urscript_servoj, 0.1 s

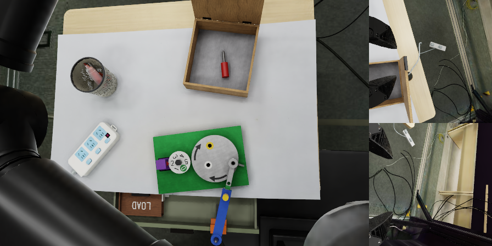R joints 8 -8 -19 -116 11 44 43, 486 -335 195, 79 22 -57, 27 -96 0, 92. L joints -75 61 -67 -89 112 71 35, 521 320 303, 35 -8 -93, -28 -96 -2, 49. Camera 147 216 865, 10 17 -98, 3 -99 -17
servoj([0.1326, -0.1321, -0.3318, -2.0254, 0.1881, 0.7733, 0.7419]) # right
rq_move(0) # right
servoj([-1.3091, 1.0671, -1.1770, -1.5484, 1.9597, 1.2410, 0.6179]) # left
rq_move(120) # left

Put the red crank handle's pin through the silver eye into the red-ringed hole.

servoj([-1.2633, 1.2118, -1.1610, -1.7757, 1.7224, 1.2284, 0.3619]) # left
rq_move(118) # left
